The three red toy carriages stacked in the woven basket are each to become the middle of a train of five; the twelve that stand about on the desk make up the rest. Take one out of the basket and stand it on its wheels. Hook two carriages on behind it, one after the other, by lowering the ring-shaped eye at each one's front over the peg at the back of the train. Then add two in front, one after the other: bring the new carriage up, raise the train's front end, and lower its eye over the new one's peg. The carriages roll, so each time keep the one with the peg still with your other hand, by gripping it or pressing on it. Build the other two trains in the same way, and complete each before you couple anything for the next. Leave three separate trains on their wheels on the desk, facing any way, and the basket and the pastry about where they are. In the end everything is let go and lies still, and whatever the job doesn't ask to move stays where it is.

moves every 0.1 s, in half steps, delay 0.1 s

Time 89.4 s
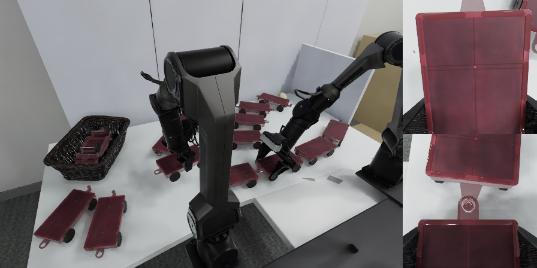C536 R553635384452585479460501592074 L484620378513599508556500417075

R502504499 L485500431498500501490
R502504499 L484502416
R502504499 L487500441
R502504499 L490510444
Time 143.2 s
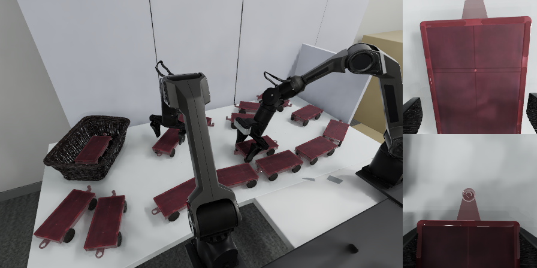C536 R538635408461591482462502592074 L467633425491599505593510463094

L498518494
L498508494
L497504492
L497502492499498498468
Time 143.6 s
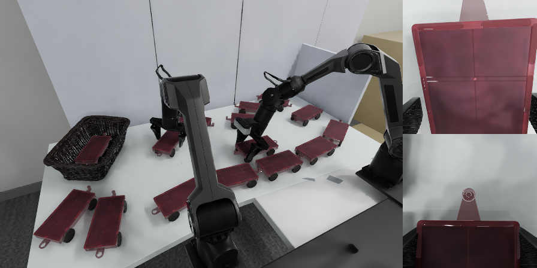C536 R538635408461591482462502592074 L467635425491599505592510463094

L497502492499498498468
L498498494499498498482
L500496496500498500489
L500476494500498500489
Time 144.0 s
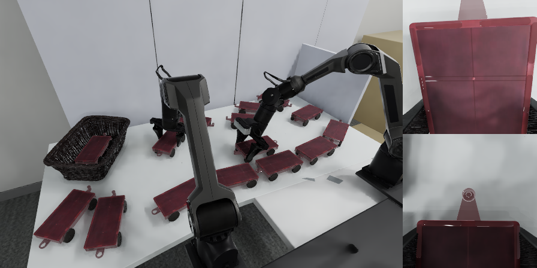C536 R538635408461591482462502592074 L467636425491599504592510463074

L500458494500498500489
L503442490499490498490
L509432490499484498490
L517444489502468499490
L526462488502458499490
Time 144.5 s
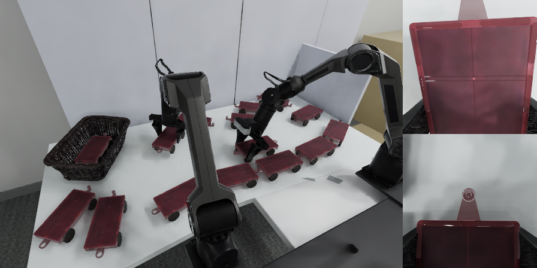C536 R538635408461591482462502592074 L468629424491600503594509468074

L533476486502452499490
L535486480499452498490
L534488477499450498490
L532486477500450500490
